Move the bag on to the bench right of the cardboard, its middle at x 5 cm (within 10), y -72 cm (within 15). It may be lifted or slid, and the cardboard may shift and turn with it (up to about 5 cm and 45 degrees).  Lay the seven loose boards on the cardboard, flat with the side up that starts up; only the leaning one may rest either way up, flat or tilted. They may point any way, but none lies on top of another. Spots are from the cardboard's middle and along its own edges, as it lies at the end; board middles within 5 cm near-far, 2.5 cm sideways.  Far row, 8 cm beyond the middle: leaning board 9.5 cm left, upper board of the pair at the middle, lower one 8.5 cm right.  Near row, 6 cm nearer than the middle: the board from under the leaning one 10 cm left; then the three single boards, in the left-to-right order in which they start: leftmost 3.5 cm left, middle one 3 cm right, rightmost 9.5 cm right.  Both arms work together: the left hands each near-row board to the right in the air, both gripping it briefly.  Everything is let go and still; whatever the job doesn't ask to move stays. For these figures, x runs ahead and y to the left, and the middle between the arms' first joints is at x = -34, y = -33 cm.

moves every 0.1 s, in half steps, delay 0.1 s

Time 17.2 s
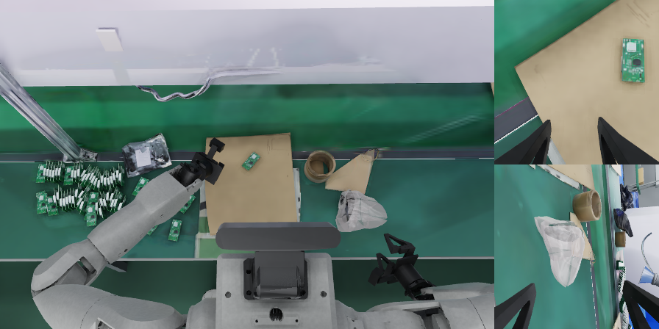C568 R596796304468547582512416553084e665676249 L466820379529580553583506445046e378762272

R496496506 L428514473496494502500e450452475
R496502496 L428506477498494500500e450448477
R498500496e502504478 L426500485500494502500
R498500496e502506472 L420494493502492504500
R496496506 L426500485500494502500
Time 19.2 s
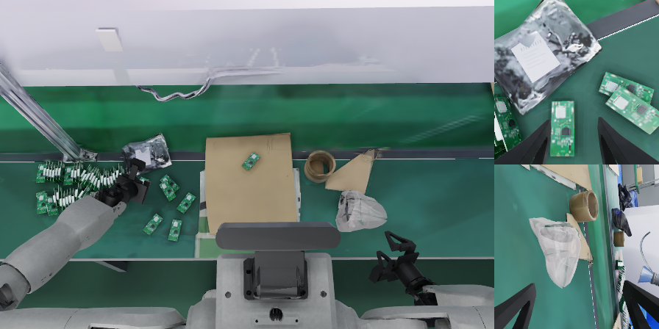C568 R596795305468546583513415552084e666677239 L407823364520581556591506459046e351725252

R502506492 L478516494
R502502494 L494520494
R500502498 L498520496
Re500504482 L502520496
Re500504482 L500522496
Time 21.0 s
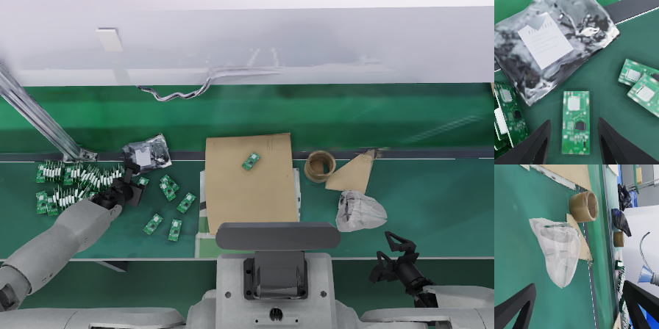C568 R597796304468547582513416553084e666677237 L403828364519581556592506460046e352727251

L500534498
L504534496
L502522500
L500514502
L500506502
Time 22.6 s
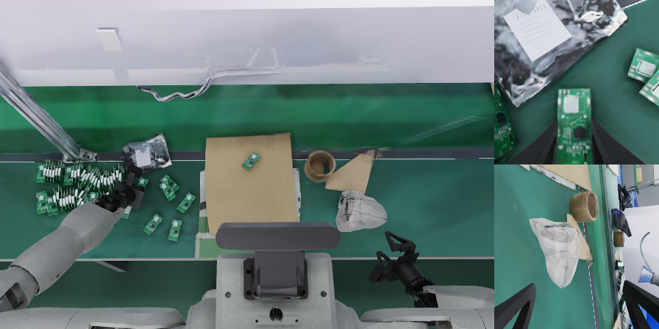C568 R597796304468547582513416553084e666677237 L403835364519581556592506460031e353731251

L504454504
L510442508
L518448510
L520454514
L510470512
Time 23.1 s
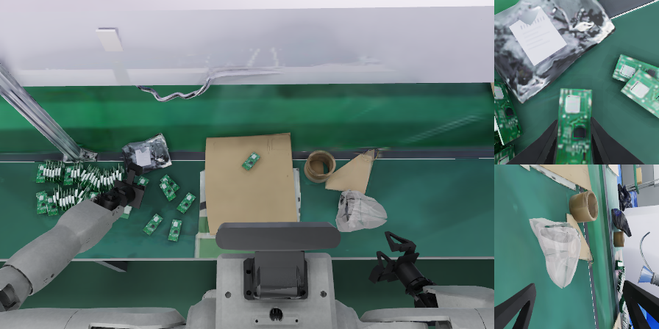C568 R597796304468547582513416553084e666677237 L406827363518582554592506460015e352727251

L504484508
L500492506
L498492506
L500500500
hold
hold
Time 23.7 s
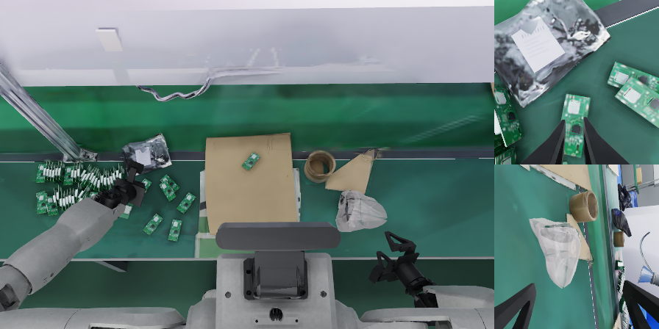C568 R597796304468547582513416553084e666677237 L406826363518582555592506460017e352726251

L500496504
L500496504
L500492504496506502531
L500488504492514504531
L498486508490522506519
L494486514490524506500
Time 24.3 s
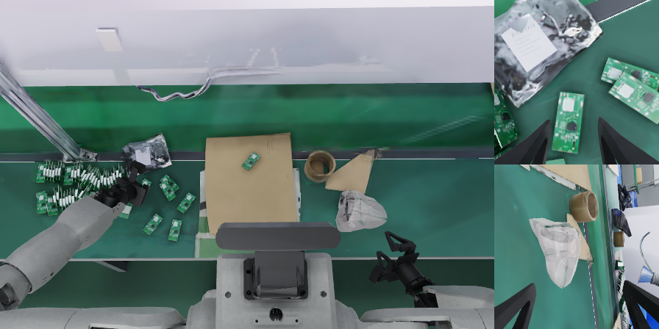C568 R597796304468547582513416553084e666677237 L408825362522585549587505452048e352726252

L492498514494514504500
L494508510
L502516502
L506522496498502500500
L500520498
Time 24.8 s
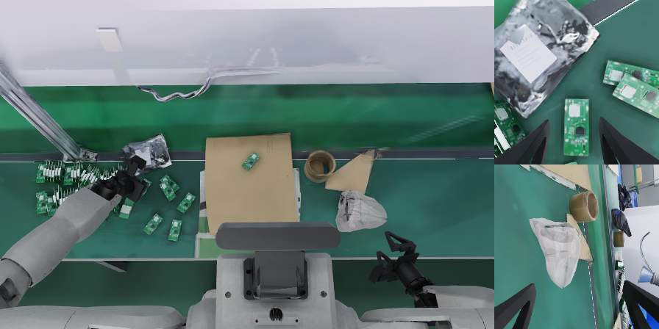C568 R597796304468547582513416553084e666677237 L407826365523586545584506446048e352727254

L500516500
L502508500
hold
hold
hold
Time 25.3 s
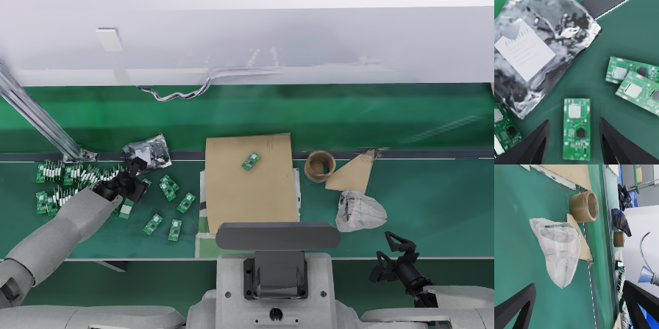C568 R597796304468547582513416553084e666677237 L407827365523586545584506446048e353729254

L500518496
L496532494
L496540494
L502538492
L504526496
L502518500
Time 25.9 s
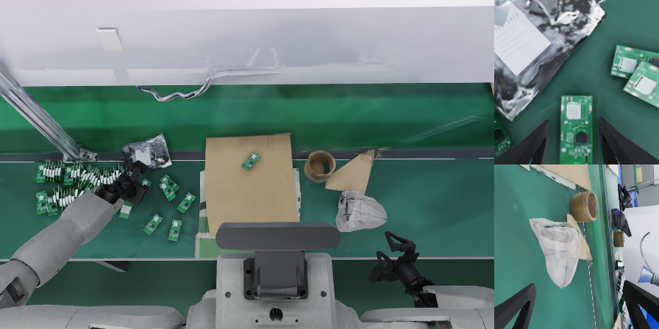C568 R597796304468547582513416553084e666677237 L406834364523587545584506446048e354732255

L500510500
L498506500
L500502500500502500470
L500502500500502500470
L500502500500500500483
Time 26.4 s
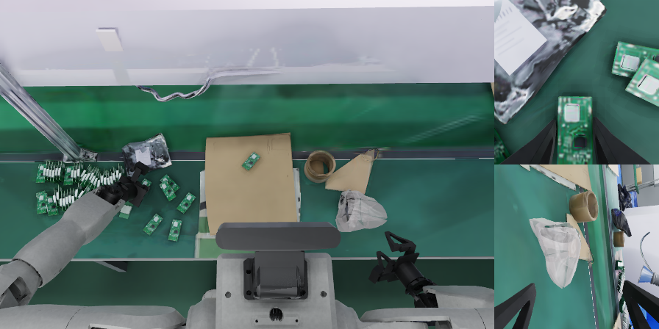C568 R597796304468547582513416553084e666677237 L406836364523587544583506445031e355733255

L500502500500500500488
L500502500500500500488
L500500500500500500488
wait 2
L500486500
L500470502
L506454504
L510444504
L514446510
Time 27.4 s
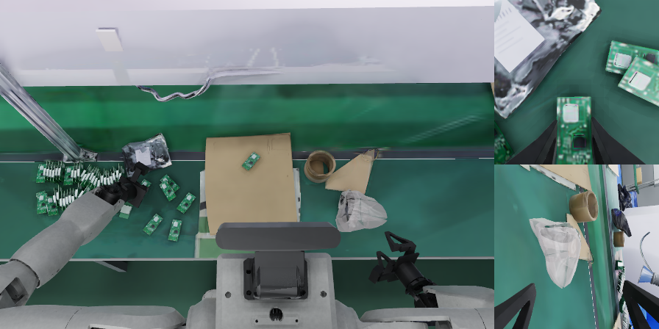C568 R597796304468547582513416553084e666677237 L407831363523587543584505445031e354731254

L516454510
L508474506
L504488502
L500494500
L498494500
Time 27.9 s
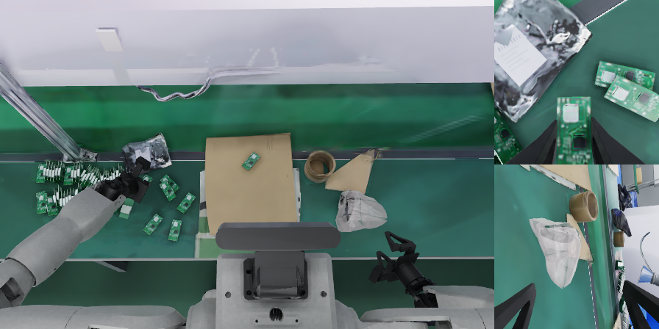C568 R597796304468547582513416553084e666677237 L410826364523587544583506445031e353728255

L496496502
L498496502
L500496502
L500496502
hold
hold
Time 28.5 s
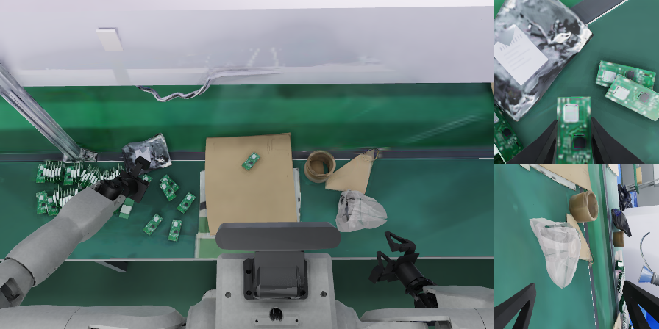C568 R597796304468547582513416553084e666677237 L409825364523587544583506445031e353729255

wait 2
L530500506
L558500513500502500490
L566498513
L576498511500504494490
L570502513500504498490
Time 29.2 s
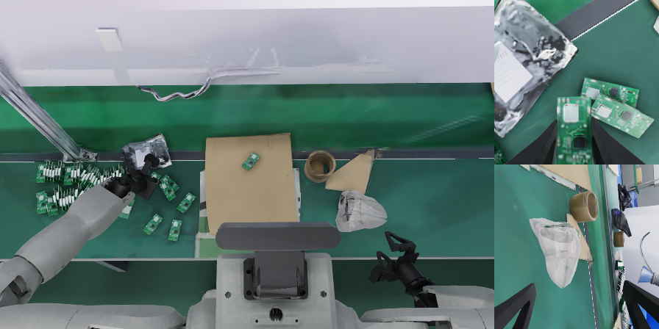C568 R597796304468547582513416553084e666677237 L420825366524587543583505444031e356735258

L572500517
L580500517
L584500515500504498490
L582500513
L582500515500504498490
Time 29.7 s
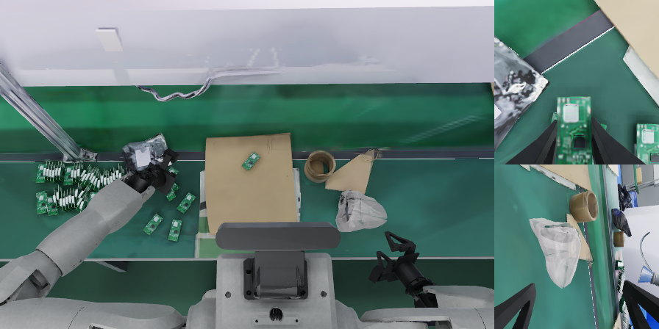C568 R597796304468547582513416553084e666677237 L435824371524587543582506443031e362744263

L582500515500504498490
L580500515
L582500517502504498490e533530541
L582500515e533526545
L578494519500504498490
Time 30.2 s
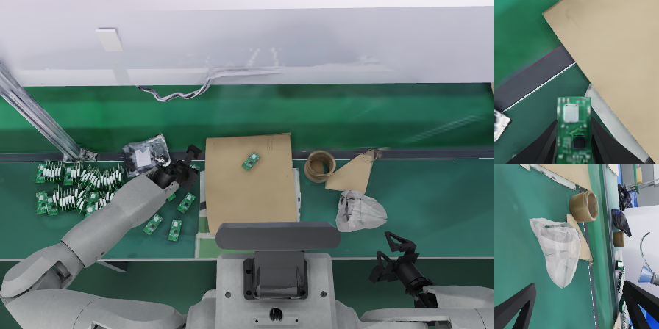C568 R597796304468547582513416553084e666677237 L454826372525587542580505440031e371754271

L576490527502504498490
L580496521
L578500517500504498490
L582504511e537514549
L580502515e537506555
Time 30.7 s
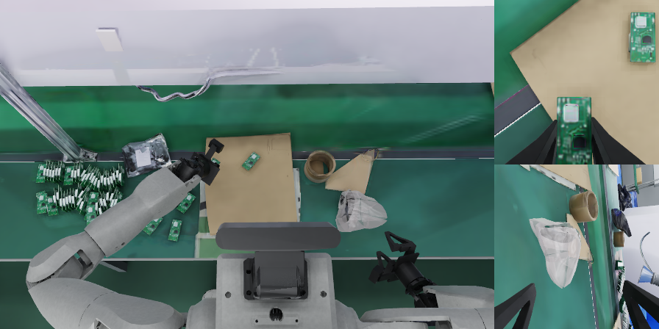C568 R597796304468547582513416553084e666677237 L472825377527587542579505438031e380761280

L574492523502502498490
L576484531506504498490
L582494521
L580500515e545504553
L582504511498504498490e543496557
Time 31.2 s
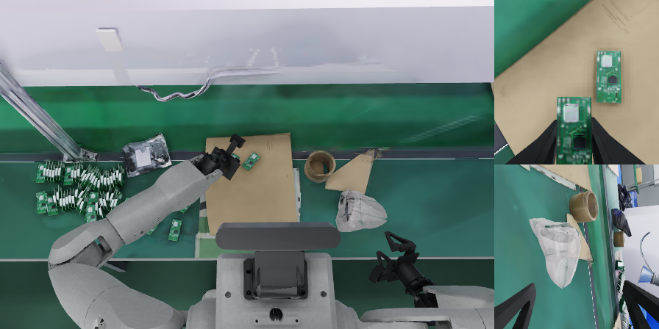C568 R597796304468547582513416553084e666677237 L489824381528586542578506437031e390764290

L582494519
L571484535504502500490
L580490523e551496553
L584498513500504498490e551490555
L578496517
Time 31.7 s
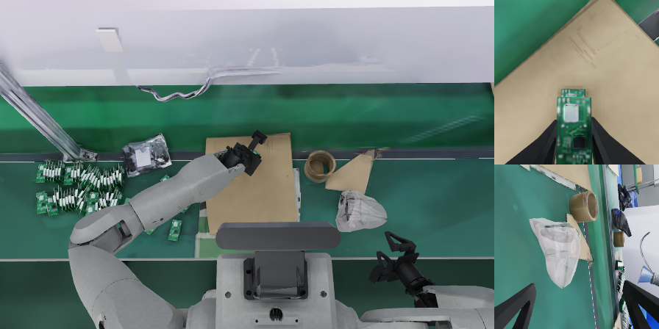C568 R597796304468547582513416553084e666677237 L506826383529587539576504435031e402764302

L574490529504502498490
L576502519e553490547
L564520511500504498490e545486543
L552524511
L530530516
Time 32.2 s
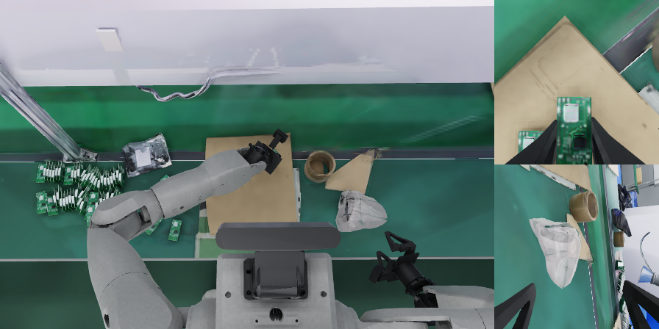C568 R597796304468547582513416553084e666677237 L522827388531586540574504433031e412762311

L516548504e522496516
L510540498e510488518
L504526496
L504500510502500498516
L502502504502500500516
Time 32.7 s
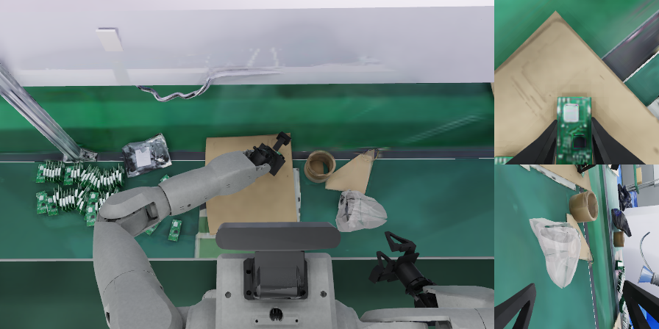C568 R597796304468547582513416553084e666677237 L523834389530586541575505434033e416762313

L504502498500500500513
L504502498
L504504496
L504504496
hold
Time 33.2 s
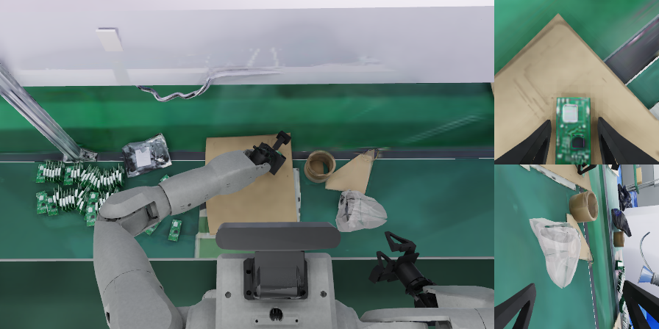C568 R597796304468547582513416553084e666677237 L523834389531586541575505434046e416762313

hold
hold
L498474500
L496450500
L478438496502510498500e456452519
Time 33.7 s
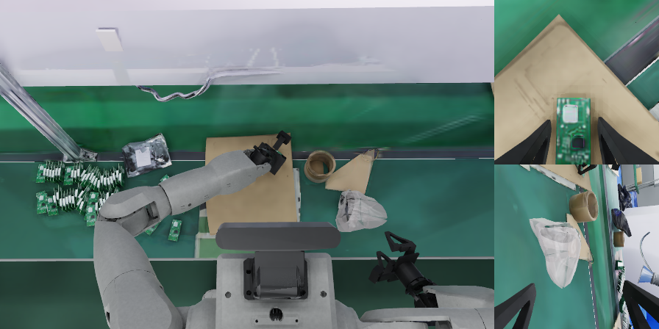C568 R597796304468547582513416553084e666677237 L523832388530586540575505434046e414760314

L462436495504518498500e436432523
L460456507504512500500
L472478516
L494494508
L504504494
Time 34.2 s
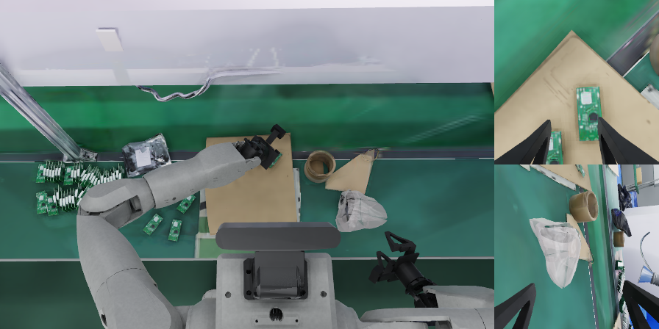C568 R597796304468547582513416553084e666677237 L518822390534585540570506429046e407752316

L504504492
L502500496
hold
hold
hold
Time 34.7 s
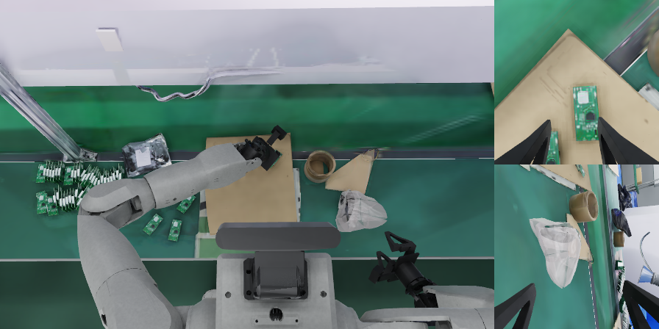C568 R597796304468547582513416553084e666677237 L518822389534585540570505429046e405751316

L474498494502514500500
L448496485504528500500
L418496485506534502500
L408488503510532502500
L414484507512532500500
L422484501510532498500
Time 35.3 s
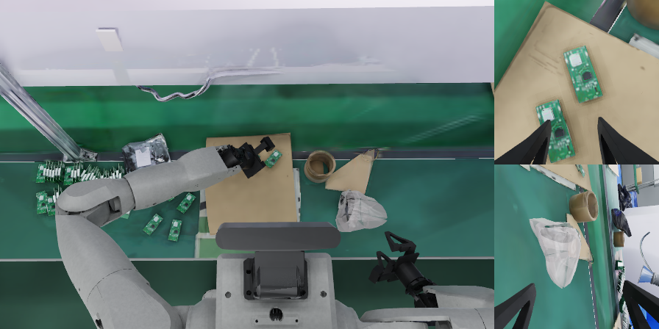C568 R597796304468547582513416553084e666677237 L504824383545584531546508411046e392742313

L426488491508534498500e441480459
L424492489508534500500e445494451
L422504483506532500500
L418516469502534502500
L422502481506534500500e457490457
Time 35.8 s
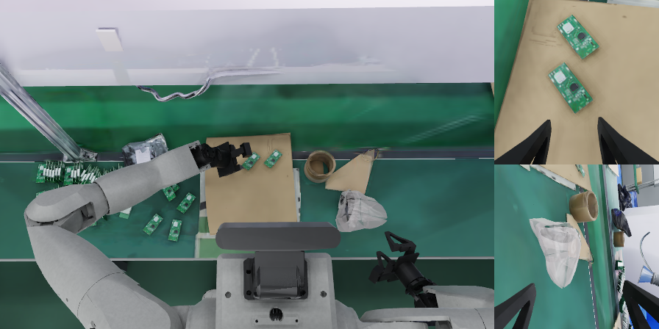C568 R597796304468547582513416553084e666677237 L488824376554582518514512402046e380736306

L424488495508534498500e461498455
L424490495508532498500
L418514473504534502500
L420508477506534500500
L422498487506534500500e475498464
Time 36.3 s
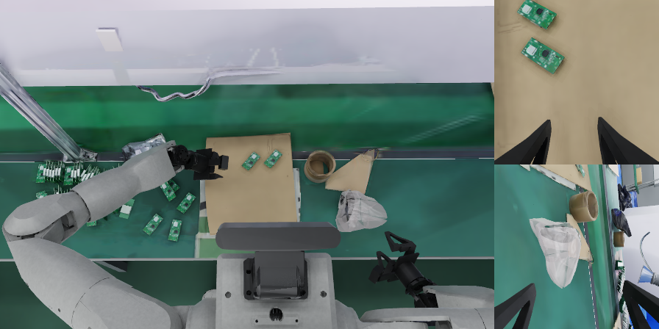C568 R597796304468547582513416553084e666677237 L473823370560580503482517403046e372733298

L422492495508532500500e479502466
L424496491508532498500
L420514469502536502500
L420512473504534502500
L426500485506534500500
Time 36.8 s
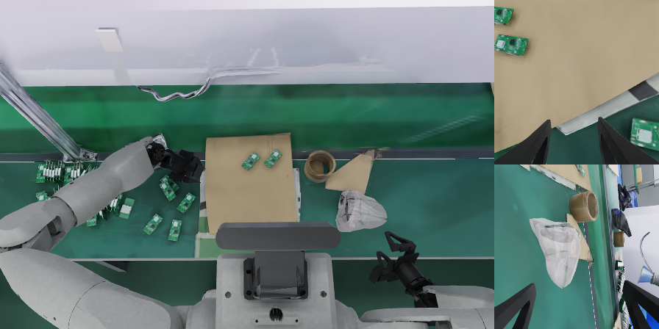C568 R597796304468547582513416553084e666677237 L456822366559580489453523415046e367731292

L426496487506534500500e486498480
L424494491508534500500e488500480
L426498485508534498500
L422510473504534500500
L426508477504532500500
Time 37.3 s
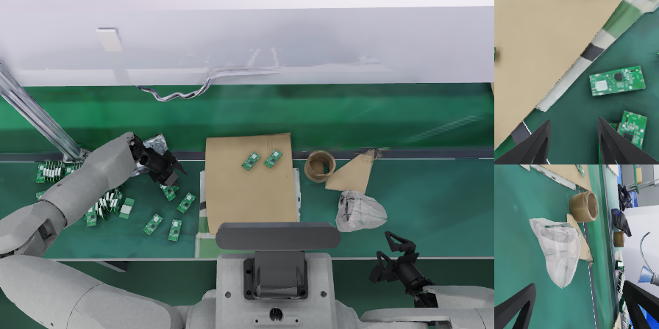C568 R597796304468547582513416553084e666677237 L439820362555580476429529436046e365729289

L452500491504520500500
L462502493504516502500
L464506491502518500500
L464506491502518500500
L470504498502512502500
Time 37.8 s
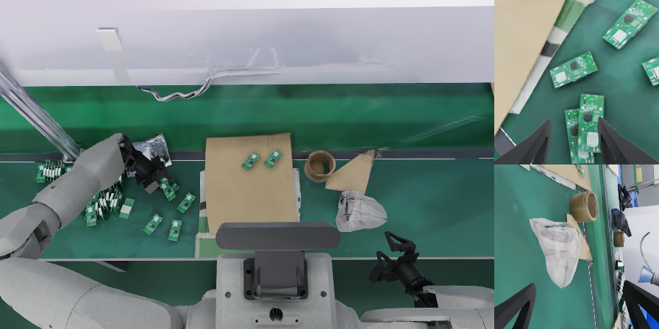C568 R597796304468547582513416553084e666677237 L429822359550581469419531450046e363728287

L484508502502506500500
L494514504
L496516506500502500500
L502516504
L504516502
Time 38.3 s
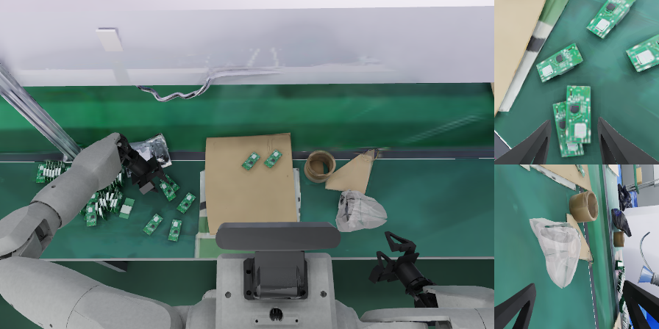C568 R597796304468547582513416553084e666677237 L427825360549581468417531453046e364729288

L502516504
L498512504
L500500510
L500492512
L500492512e500506498
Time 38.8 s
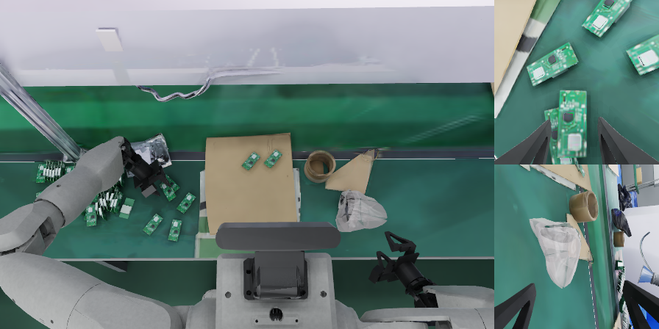C568 R597796304468547582513416553084e666677237 L427828359548581467417530452046e365729290

L498494508e500510494
hold
L496508492
hold
L500494510
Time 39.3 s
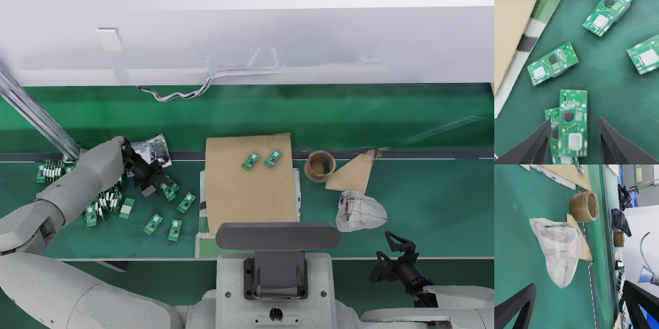C568 R597796304468547582513416553084e666677237 L427829357548581466417529452046e365729290

L502492512
L502494506e500508496
Le500512492
L500510488
L496514484
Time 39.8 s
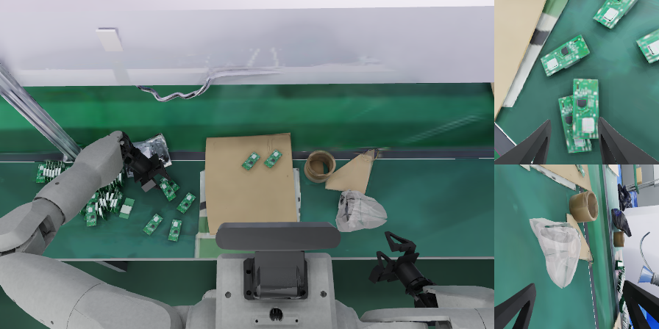C568 R597796304468547582513416553084e666677237 L427827360549581468418531452046e365729290

hold
L502486516
L500492510
Le500508494
Le500514490
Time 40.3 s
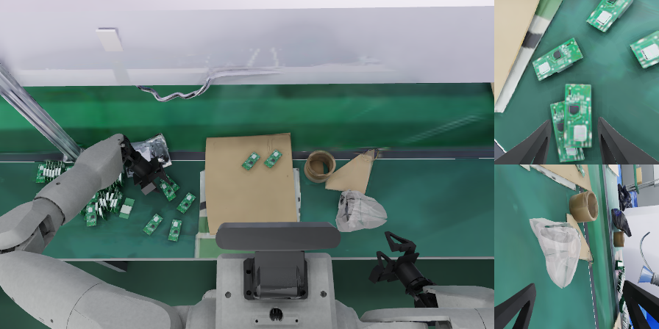C568 R597796304468547582513416553084e666677237 L427827360548582468417530453046e365728290

L500502496e500514490
L500504496e500514490
L498508492
L498508492
L500492508e500506496
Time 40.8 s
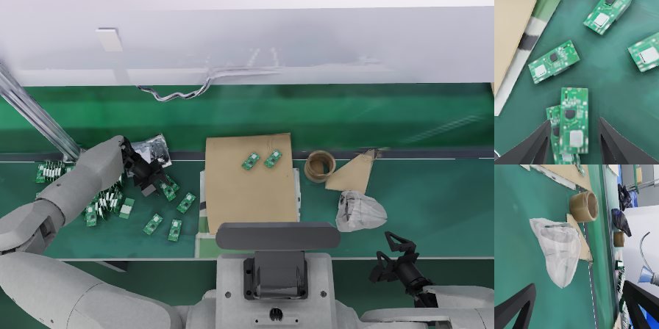C568 R597796304468547582513416553084e666677237 L426830357548581466417529452046e365729290

L504486518e500510494
L502496504
L496514482
L496508490
L500494508
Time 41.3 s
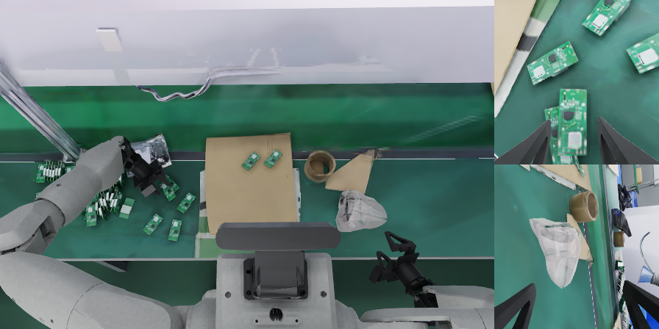C568 R597796304468547582513416553084e666677237 L426829357548581466417529452046e365729290

L502490512e500508496
L500494508e500512492
Le500514490
L500504494
L500504496
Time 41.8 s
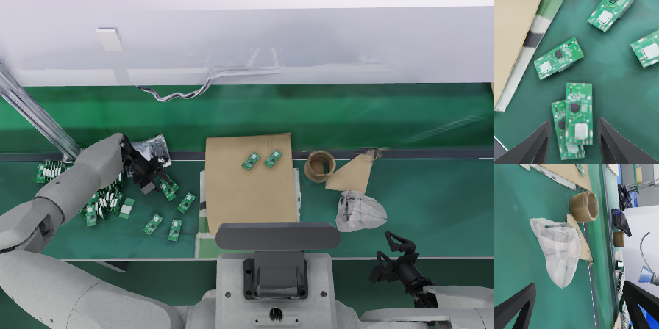C568 R597796304468547582513416553084e666677237 L427827360549581468418531452046e365727291

hold
L500494508
L502494506
L502496504e500506496
L502508500504500494500
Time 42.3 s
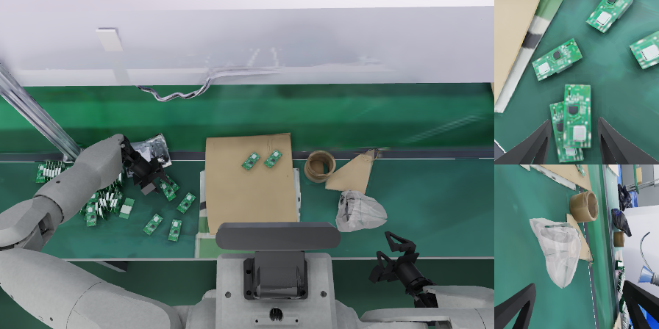C568 R597796304468547582513416553084e666677237 L427826361548582468417531453046e365726292

L504520492510496490500e496462514
L494520486506500496500e496460518
L494496508e498468516
L502476528506500498500
L506480522
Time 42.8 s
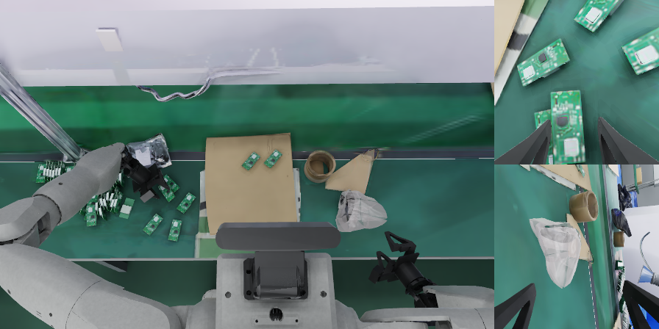C568 R597796304468547582513416553084e666677237 L427829360552581473419536453046e364723293

L502496506
L498504494
L496502496e498504494
L498496504
L500498504
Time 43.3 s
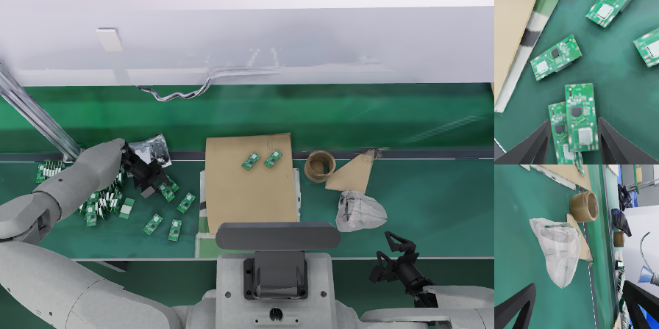C568 R597796304468547582513416553084e666677237 L427828361552581473419536453046e365721294

hold
L500498504
L502496504e498506494
Le498506494
hold
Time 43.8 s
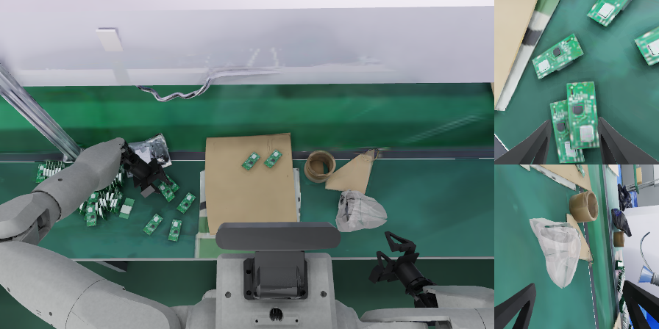C568 R597796304468547582513416553084e666677237 L428827362553581474420537454046e365721294

L496508492
hold
L502494508
L504494508
Le498506494
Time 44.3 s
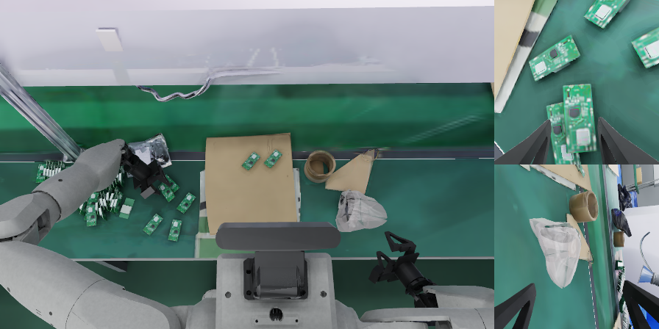C568 R597796304468547582513416553084e666677237 L427829360552581472419536453046e364721294

Le498506494
Le498508492
Le498506492
Le498506492
L504500492500494504500
L508504482500490510500
L510506472500486514500
L510508470500486516500e485518462
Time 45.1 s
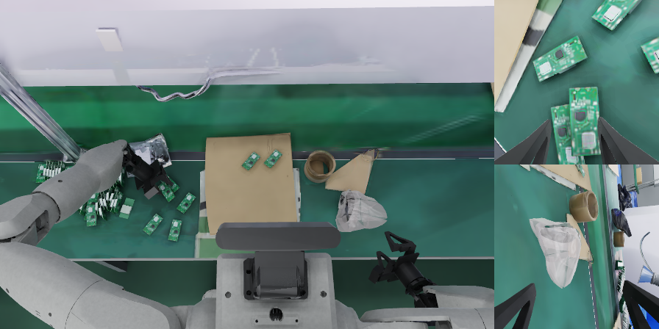C568 R597796304468547582513416553084e666677237 L429829359549584476420532449046e364721292

L506518478498490510500e493532468
L506532482498494506500e500542476
L500540476496498504500
L498538474494500502500
L498518490
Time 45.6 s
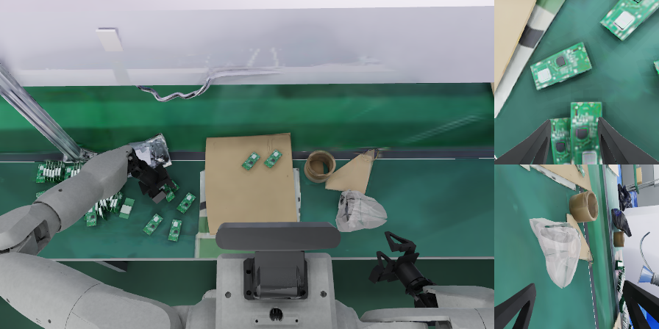C568 R597796304468547582513416553084e666677237 L431832356547585477421529445046e363726288

L498512498e502530484
L498508500500500502473e502528484
L496514490498498502473e500522486
L494516482496500502484
L494512486
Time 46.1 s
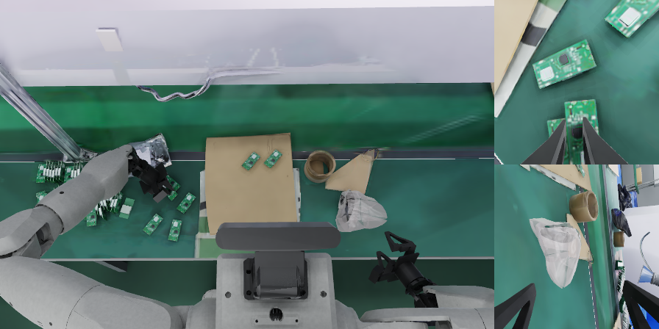C568 R597796304468547582513416553084e666677237 L432832357548585478422530445017e363729287

L492510492
L492508494
L494508494
L494506494
L490492492
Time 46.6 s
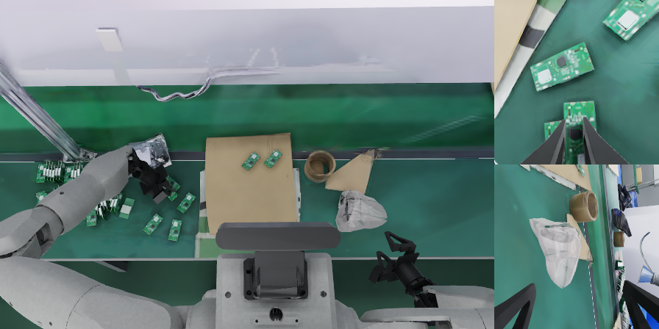C568 R597796304468547582513416553084e666677237 L432832357548585478422530445017e363729286

L488476492
L496460498
L508446512e490494486
L522444524e496500494
L530454524
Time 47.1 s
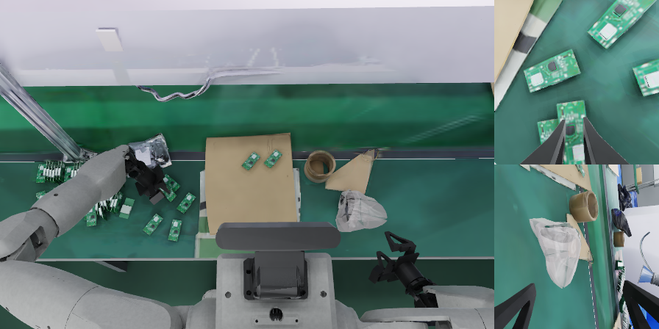C568 R597796304468547582513416553084e666677237 L431824358545586478421527445017e361727284

L518484504
L510492502
L506492506
L506492506
L506492506
L506492506
L504494504
L502496502
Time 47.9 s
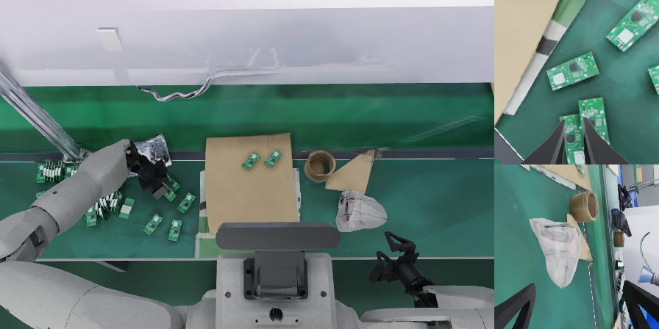C568 R597796304468547582513416553084e666677237 L433823357545586477421527445017e362727285

L500496502
L502498502
hold
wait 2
L490498494500494498525
L480496488498488494525
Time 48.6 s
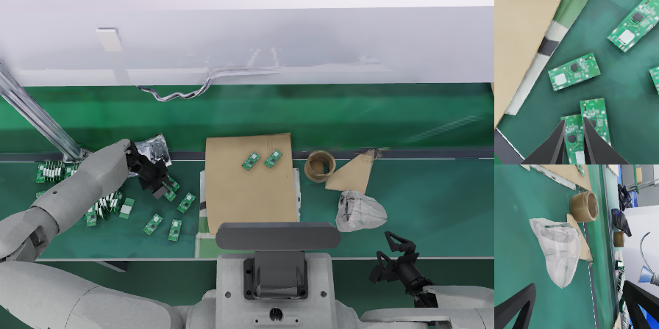C568 R597796304468547582513416553084e666677237 L434823358546586478422528445027e361727284

L472504480496484492515
L468514477496486492500
L474516478496488494500
L482512486498492496500
L492512494
